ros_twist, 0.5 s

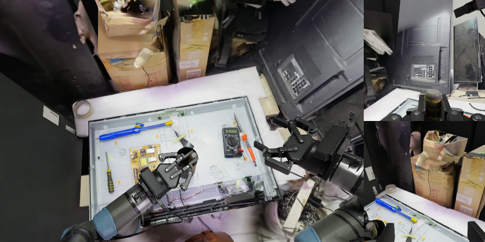R 488 -205 373, 74 57 -35, 61 -79 0, 87. L 487 -21 238, 47 -88 -5, -88 -46 -6, 20. Camera 307 44 921, 41 -7 -91, -18 -98 0

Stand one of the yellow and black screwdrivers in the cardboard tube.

right_twist: {linear: {x: 0.000, y: 0.000, z: 0.000}, angular: {x: 0.00, y: 0.00, z: 0.00}}
right_gripper: {position: 0.088}
left_twist: {linear: {x: 0.002, y: 0.000, z: -0.003}, angular: {x: 0.00, y: 0.00, z: 0.00}}
left_gripper: {position: 0.042}
